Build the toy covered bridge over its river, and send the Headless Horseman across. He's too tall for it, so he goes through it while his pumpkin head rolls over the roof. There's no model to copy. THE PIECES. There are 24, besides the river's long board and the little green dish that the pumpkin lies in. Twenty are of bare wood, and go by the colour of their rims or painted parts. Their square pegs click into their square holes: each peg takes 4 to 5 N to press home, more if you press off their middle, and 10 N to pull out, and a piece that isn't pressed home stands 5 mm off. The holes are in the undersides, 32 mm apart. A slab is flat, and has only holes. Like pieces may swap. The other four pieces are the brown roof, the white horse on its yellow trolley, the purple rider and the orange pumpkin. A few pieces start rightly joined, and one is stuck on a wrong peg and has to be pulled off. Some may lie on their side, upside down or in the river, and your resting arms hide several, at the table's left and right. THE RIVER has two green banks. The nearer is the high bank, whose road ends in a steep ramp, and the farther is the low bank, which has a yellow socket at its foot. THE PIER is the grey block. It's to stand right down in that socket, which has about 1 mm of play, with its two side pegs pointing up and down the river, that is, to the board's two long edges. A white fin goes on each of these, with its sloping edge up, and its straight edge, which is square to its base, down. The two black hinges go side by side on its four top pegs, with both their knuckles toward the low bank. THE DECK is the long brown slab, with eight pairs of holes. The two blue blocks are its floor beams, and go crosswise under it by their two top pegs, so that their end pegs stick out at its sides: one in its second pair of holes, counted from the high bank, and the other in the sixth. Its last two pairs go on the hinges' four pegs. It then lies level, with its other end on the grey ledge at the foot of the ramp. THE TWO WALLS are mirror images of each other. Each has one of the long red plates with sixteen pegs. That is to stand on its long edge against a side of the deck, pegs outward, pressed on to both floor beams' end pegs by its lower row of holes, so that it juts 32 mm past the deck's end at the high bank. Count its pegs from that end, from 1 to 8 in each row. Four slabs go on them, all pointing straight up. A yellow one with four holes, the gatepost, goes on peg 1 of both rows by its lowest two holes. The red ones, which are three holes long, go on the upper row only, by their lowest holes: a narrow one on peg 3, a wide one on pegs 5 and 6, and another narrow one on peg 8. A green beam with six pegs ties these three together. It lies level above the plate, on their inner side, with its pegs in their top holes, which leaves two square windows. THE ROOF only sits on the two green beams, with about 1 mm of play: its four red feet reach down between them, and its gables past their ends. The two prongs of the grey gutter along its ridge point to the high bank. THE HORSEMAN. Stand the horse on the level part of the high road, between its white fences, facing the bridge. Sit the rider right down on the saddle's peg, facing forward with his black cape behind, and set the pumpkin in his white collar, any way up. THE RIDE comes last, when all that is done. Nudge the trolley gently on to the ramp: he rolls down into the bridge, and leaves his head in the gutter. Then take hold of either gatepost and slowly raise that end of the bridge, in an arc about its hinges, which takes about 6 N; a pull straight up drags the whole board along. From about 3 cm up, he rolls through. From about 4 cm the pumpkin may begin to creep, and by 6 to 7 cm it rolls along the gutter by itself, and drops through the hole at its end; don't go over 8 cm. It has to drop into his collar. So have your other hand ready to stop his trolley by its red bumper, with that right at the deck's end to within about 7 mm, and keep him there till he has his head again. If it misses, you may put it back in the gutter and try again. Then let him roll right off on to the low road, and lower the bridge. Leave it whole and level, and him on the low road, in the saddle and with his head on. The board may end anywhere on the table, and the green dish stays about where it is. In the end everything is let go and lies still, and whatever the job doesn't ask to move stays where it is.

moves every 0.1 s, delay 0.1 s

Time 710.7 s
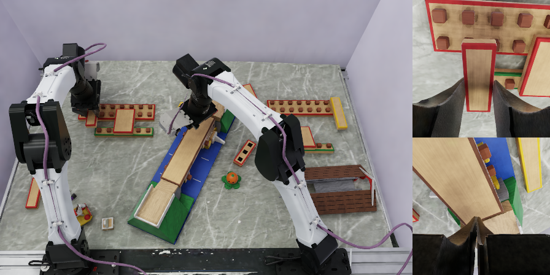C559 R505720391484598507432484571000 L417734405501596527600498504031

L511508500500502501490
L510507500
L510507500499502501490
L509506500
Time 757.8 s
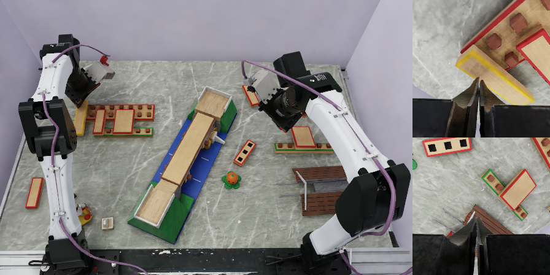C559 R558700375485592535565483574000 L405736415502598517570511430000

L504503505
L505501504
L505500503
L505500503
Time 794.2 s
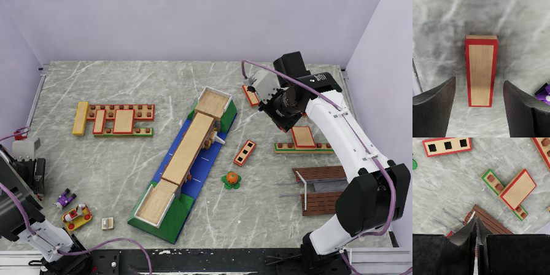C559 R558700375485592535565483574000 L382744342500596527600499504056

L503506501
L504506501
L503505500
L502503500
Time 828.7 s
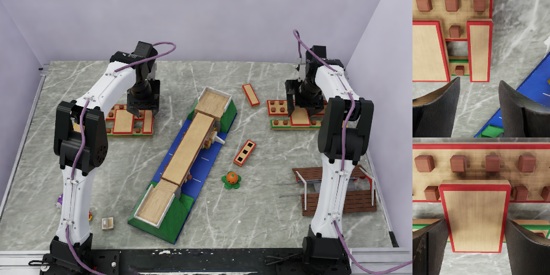C559 R588740415498596527600501501064 L460729403501597525600498501046

R500504497
R500504496
R500504496
R500503493497499500490
R500502490495499500490
R500503488494499500490
R500504486493499500490
R500504484492499500490
R500505482491499500490
R500505480490499500490
R500506479490499500490
R500505483492499500490
R500505486493499500490
R499505489495499500490
R499505492496499500490
R500505494497499500490
R499505494
R499505494
R499505494
R500505494
R500505494
R499505494
R500505494
R500504494
R500504494
R500504494
R500504495
R500504496
R500500498499500500490
R500495499
R500496497
R500496496498499500490
R500496496
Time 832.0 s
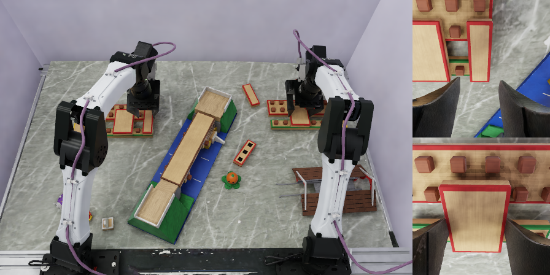C559 R588740415498596527600501501064 L460729403501597525600498501046

R500496496
R500496497
R501496497
R500496497
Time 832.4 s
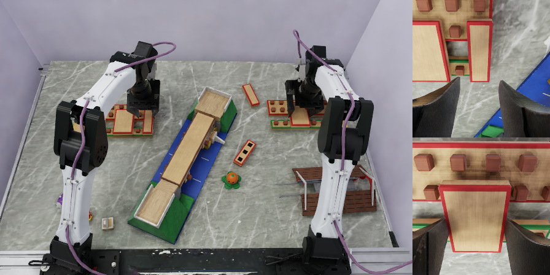C559 R588741415498597525600501502063 L460729403501597525600498501046

R500496498
R501493502
R501491503
R500491503
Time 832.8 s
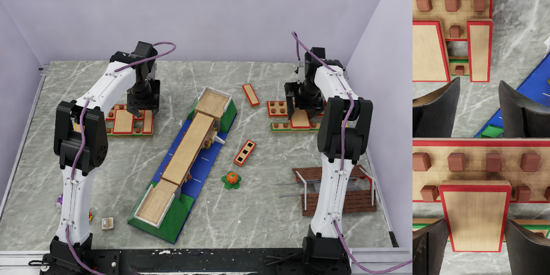C559 R588742413498597523600501503063 L460729403501597525600498501046

R501492503
R501492503
R501492503
R500492503
R500493503
R501493503
R501493503
R500493503
R500493504
R501494504
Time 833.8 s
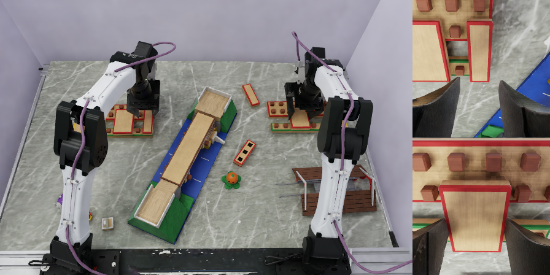C559 R588742413498598522600501503063 L460729403501597525600498501046

R501495504
R500495505
R500496505
R501498504
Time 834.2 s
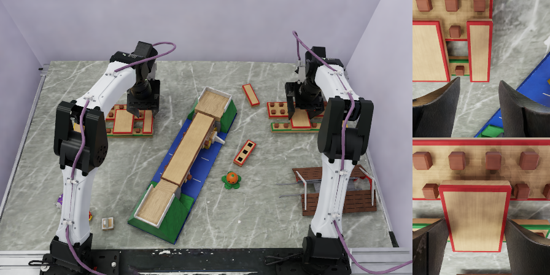C559 R588740413498597522600501503063 L460729403501597525600498501046

R500500504
R500501503
R500501503
R501501503
R500501502
R500500500
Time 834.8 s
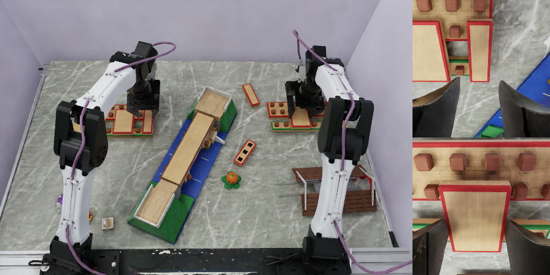C559 R588740413498597523600501503063 L460729403501597525600498501046

hold
R500501498
R500502497
R500503496
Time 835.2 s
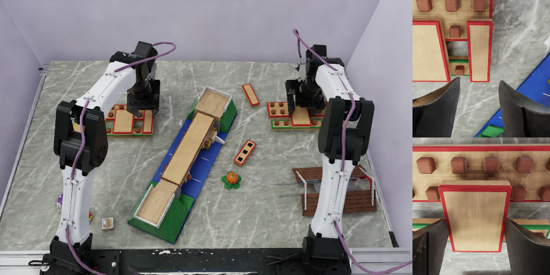C559 R588739414498597525600501503063 L460729403501597525600498501046

R500504496
R500504496
R500503496
R500502498
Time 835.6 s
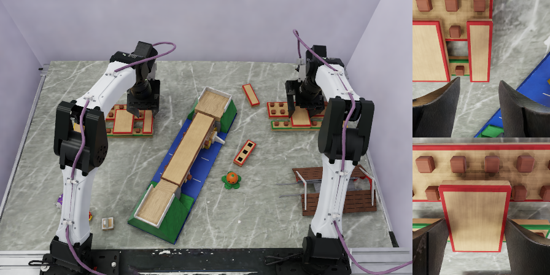C559 R588740413498597524600501503063 L460729403501597525600498501046

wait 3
R500499499
R500499498
hold
hold
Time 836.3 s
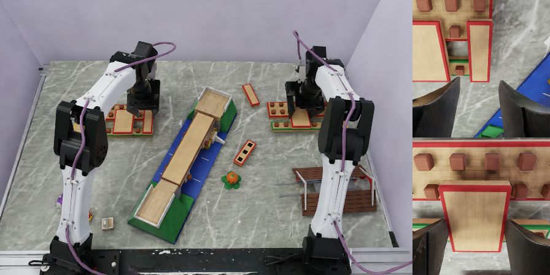C559 R588740413498597524600501503063 L460729403501597525600498501046

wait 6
R500501500
R500502500
R500503500
R500503500
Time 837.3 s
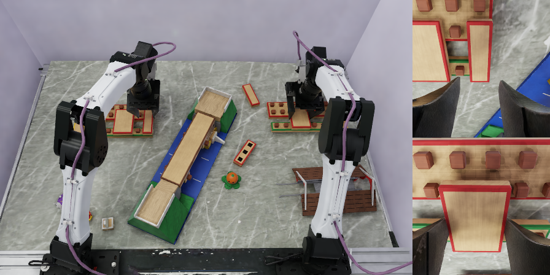C559 R588740413498597524600501503063 L460729403501597525600498501046

R500503501
R500504501
R500504501
R500505500
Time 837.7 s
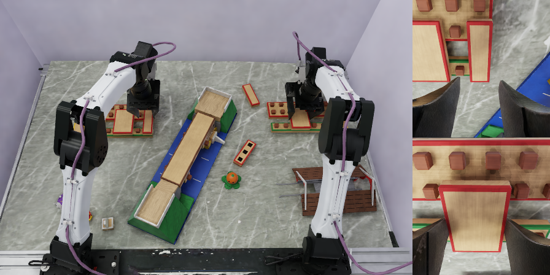C559 R588741413498597524600501503063 L460729403501597525600498501046

R500505500
R500503501
R500503501
R500503501
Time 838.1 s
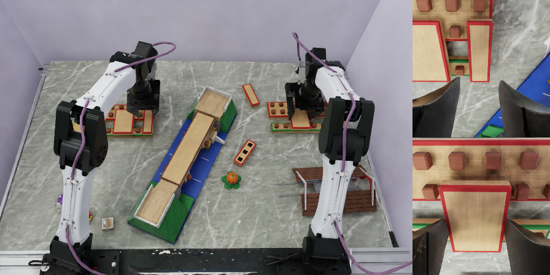C559 R588741413498597524600501503063 L460729403501597525600498501046

R500503500
R500503500
R500503501
R500503501
R500503501
R500503501
R500503501
R500503501
R500503500
R500503500
R500502500
R500502501
R500502500
R500502500
R500502500
R500502500
R500502500
R500502500
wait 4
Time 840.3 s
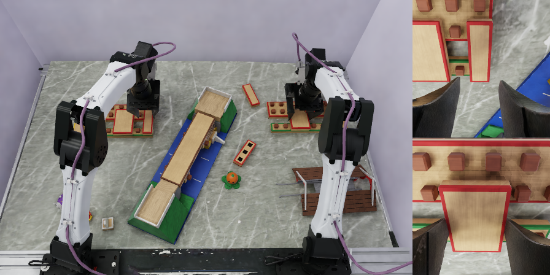C559 R588742413498597524600501503063 L460729403501597525600498501046

R500499499500500500516
R500499499500500500516
R500499499500500500515
hold
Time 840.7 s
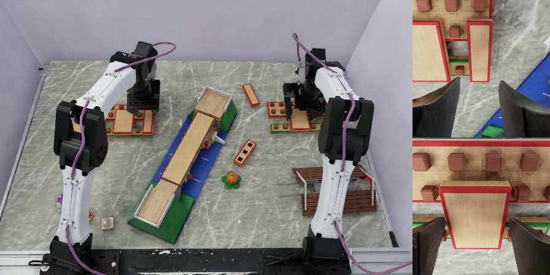C559 R588742413498597524600501503078 L460729403501597525600498501046

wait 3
R500488493497500500500
R500477487495500500500
R500461486496498500500
R500449488498496499500
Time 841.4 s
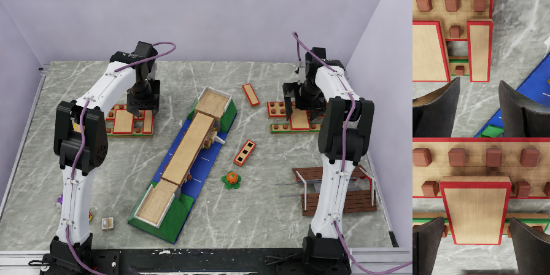C559 R588739412498598522600501503078 L460729403501597525600498501046

R500458496499488497500
R500467502501480495500
R499479505500474494500
R497492504498471493500
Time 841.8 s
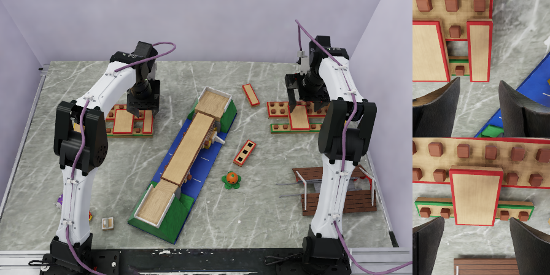C559 R589729414498597524599498513078 L460729403501597525600498501046

R495500504496469493460
R495507504495469492460
R496510504494469492460
R497509504495470492460
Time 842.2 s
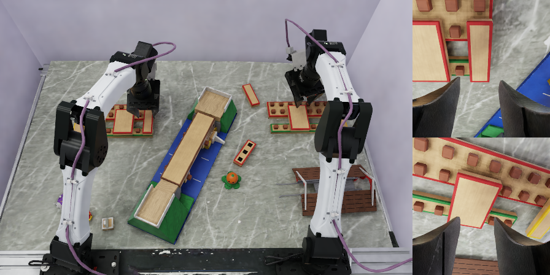C559 R587728417498597524592493539035 L460729403501597525600498501046

R497506508497471493465
R496504509498471493483
R496509507497477494500
R496514503496482495500
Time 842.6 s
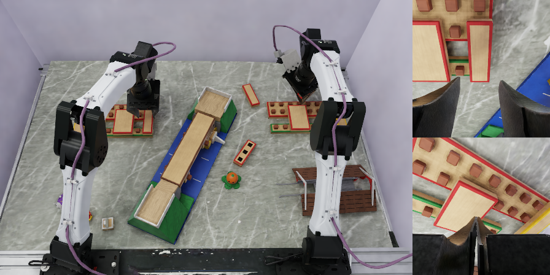C559 R587729421498597524579487560000 L460729403501597525600498501046

R497517499496488497500
R498517497496492498500
R499515497497495498500
R499517497497496499500
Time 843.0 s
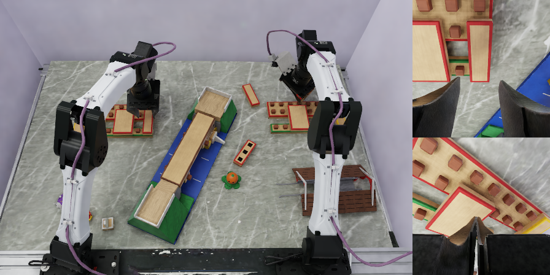C559 R586732421498597522574486566000 L460729403501597525600498501046

R499516497498497499500
R498516498498497499500
R498516498498497499500
R498510500499497499500
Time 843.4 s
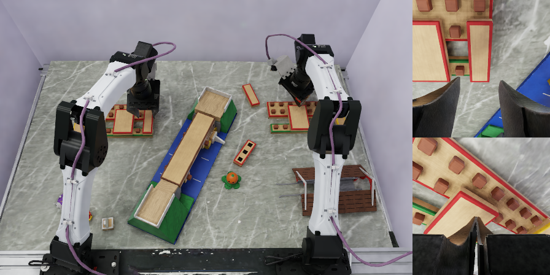C559 R586735421498598521574487566000 L460729403501597525600498501046

R498509499
R498508498498497499500
R498508497498497499500
R498507497498498499500
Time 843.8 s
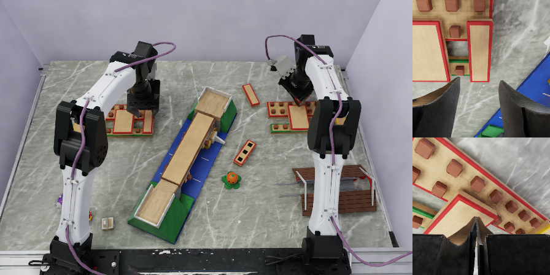C559 R586736422498598522574486566000 L460729403501597525600498501046

R498507497498498500500
R498506496498498500500
R498505498
R499504498
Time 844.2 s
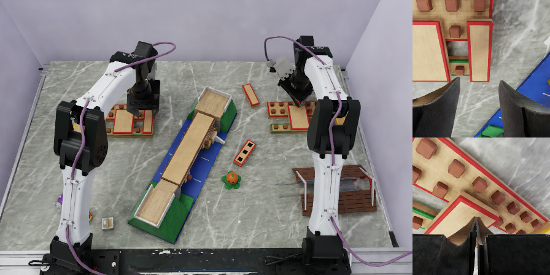C559 R586737421498598520572487568000 L460729403501597525600498501046

hold
hold
R499508496497500501500
R498516493495500501500
R497523492494500502500
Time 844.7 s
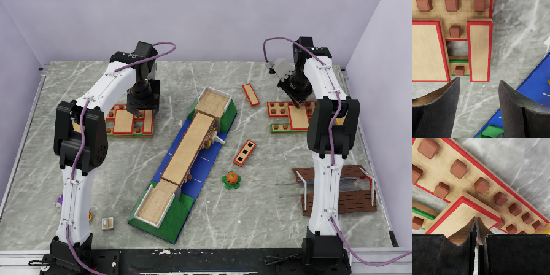C559 R586738421498598520572487568000 L460729403501597525600498501046

R497524492494500502500
R497529491493500502500
R496533489492500502500
R496537488491500502500
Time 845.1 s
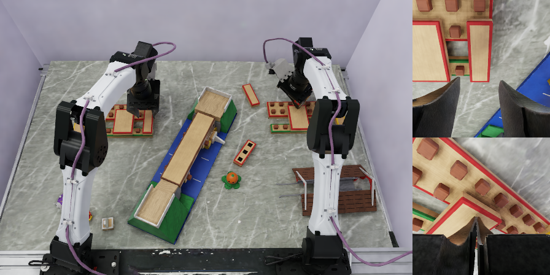C559 R586738421498598520572487568000 L460729403501597525600498501046

R495540487490500503500
R495542486489500503500
R495544484489501503500
R495545484488501503500
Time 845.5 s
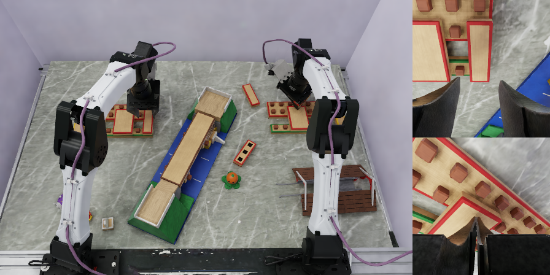C559 R586739421499598520572487568000 L460729403501597525600498501046

R495545484488501503500
R494546484488500504500
R495546484488500504500
R495546484488500504500
R495546484488501504500
R495546484488501504500
R495546484488501504500
R495546484488501504500
R494546484488501504500
R495546484488500504500
R495546484488500504500
R495546484488500504500
R494546484488501504500
R495546484488501504500
R495546484488501504500
R495546484488501504500
R494546484488500504500
R495546484488500504500
R500500500500500500500
hold
R500501499
hold
hold
hold
R500502499
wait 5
R500495499
R501489499
R501483499500501501500
R501478499
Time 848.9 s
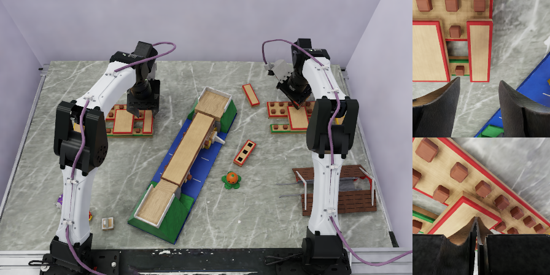C559 R586738421499598520572487569000 L460729403501597525600498501046

R501481499
R500486498
R501491497
R501493497
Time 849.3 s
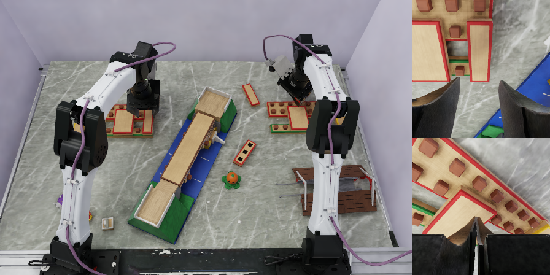C559 R586735421499598520571486569000 L460729403501597525600498501046

R501493498
R501493499
R501494500
R500496500
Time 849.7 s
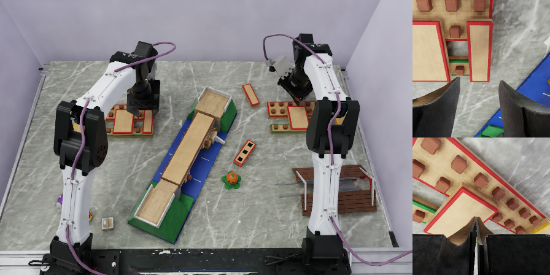C559 R586734421499598520571486569000 L460729403501597525600498501046

R499498500
hold
hold
hold
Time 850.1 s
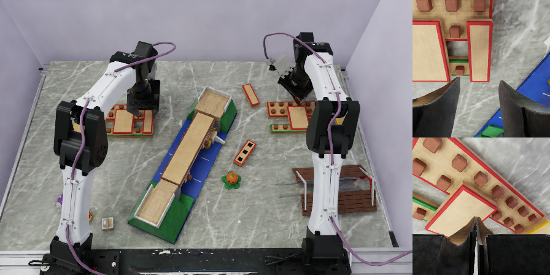C559 R586733421499598520571487569000 L460729403501597525600498501046

hold
hold
R492496505502505503500
R485491508505509504500
R473491515508513507500
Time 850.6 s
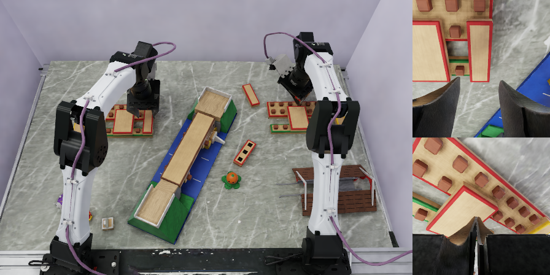C559 R585733422498598521574487566000 L460729403501597525600498501046

R464493519510516509500
R465494521511513508500
R461494525512514509540
R460495526513515510540
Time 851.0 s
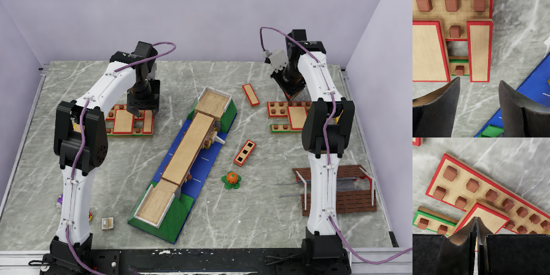C559 R575732425495596527583489555007 L460729403501597525600498501046

R468495523511513509540
R464496524512513510520
R462498523511513511516
R468499521510512510508
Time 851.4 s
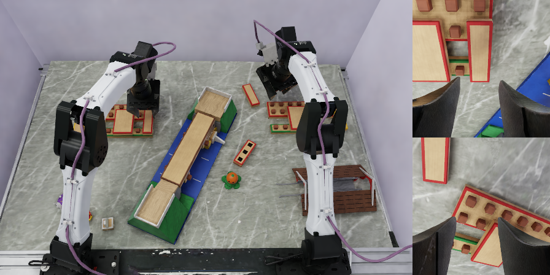C559 R565731430491593537590492544057 L460729403501597525600498501046

R468501519508511510500
R472503517507509509500
R474505516506508509500
R477504515506507508500
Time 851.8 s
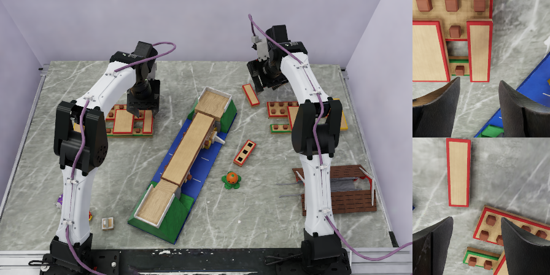C559 R557730434487589543594498535057 L460729403501597525600498501046

R483502513506505506500
R487505511505503504500
R490508508503502502500
R492511507
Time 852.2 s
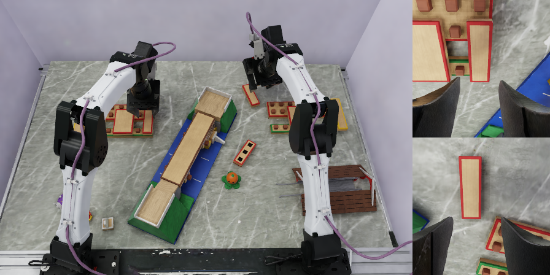C559 R553731436484587546595501531057 L460729403501597525600498501046

R491512506
R491513506
R491511507
R493508507503500500500
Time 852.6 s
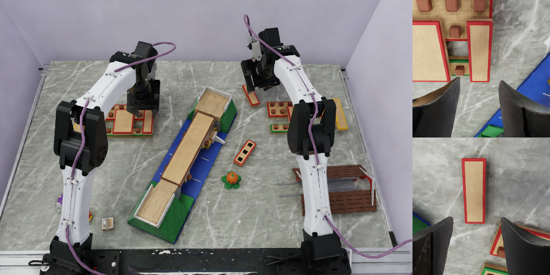C559 R551733436484588545595502530057 L460729403501597525600498501046

R495508506
R497507505
R498506505
R498505504
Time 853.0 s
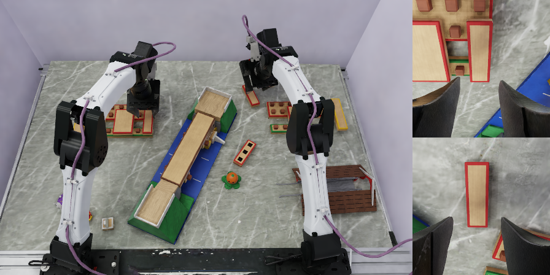C559 R551734437483587546595502530057 L460729403501597525600498501046

R498506504
R498505503
R499503502
R500501502
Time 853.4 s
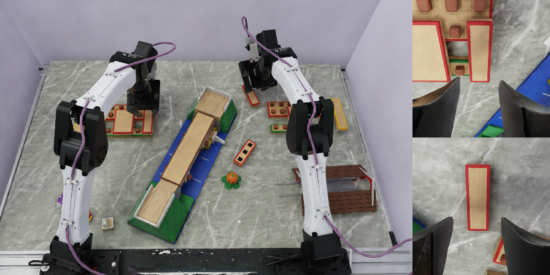C559 R550735437483587547595502531057 L460729403501597525600498501046

hold
R502500500
hold
hold
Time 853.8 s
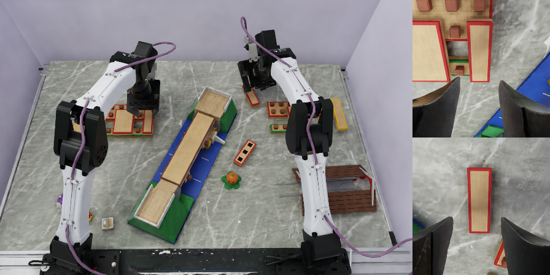C559 R550736438483587547595502531057 L460729403501597525600498501046

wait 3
R500505502
R500511503
R500511503
R499513504
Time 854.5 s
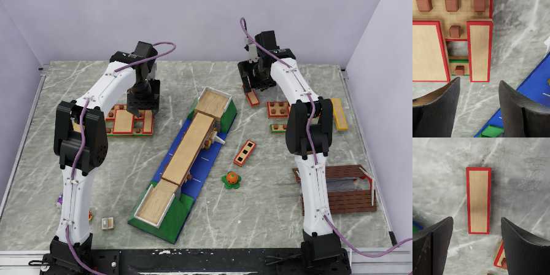C559 R550737438483587547595502531057 L460729403501597525600498501046

R499513504
R499513505
R500509505
R500509504
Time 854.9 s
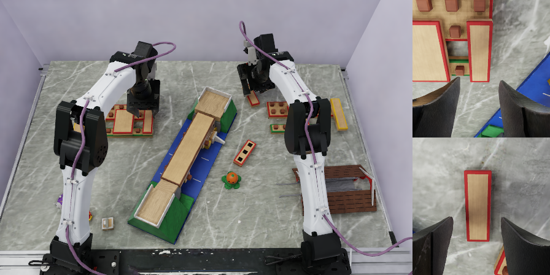C559 R550741439483587547595502530057 L460729403501597525600498501046

R499509504
R499509505
R499510505
R499508504
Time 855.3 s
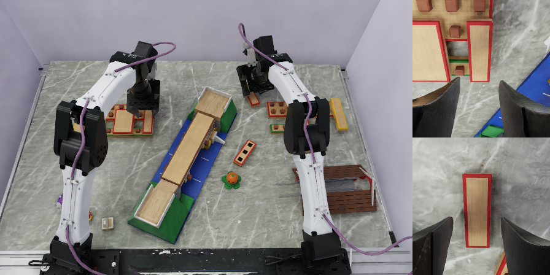C559 R549743439484587547595502530057 L460729403501597525600498501046

R499504503
R499500503
R499498504
R499498503
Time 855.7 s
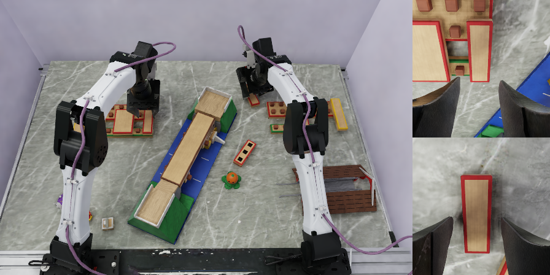C559 R549745439484587546595502530057 L460729403501597525600498501046

R499499503
R500499503
R500499503
R500499502
R500498502
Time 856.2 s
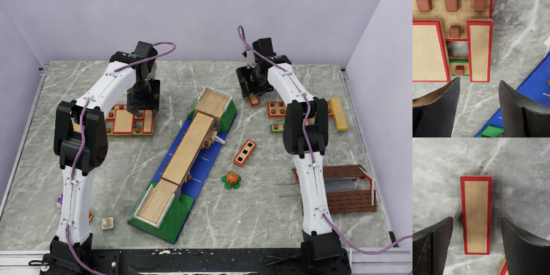C559 R549745439484587546595502530057 L460729403501597525600498501046

R500497502
R500497502
R500497502
R500497502
R500497501
hold
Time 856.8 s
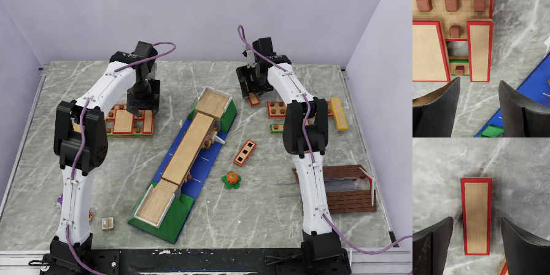C559 R549744440483587547595502530057 L460729403501597525600498501046

hold
hold
R500500499500499500460
R500500499500499500460
